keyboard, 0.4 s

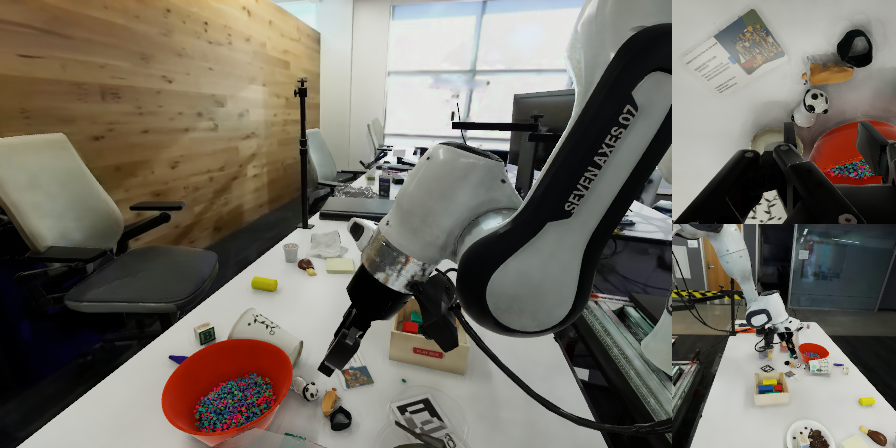R -1 346 394, -43 90 10, -29 -3 -96, 50. Camera 430, 0 33 94, 100 -1 0

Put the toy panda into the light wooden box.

> a1 f3 e1 j1
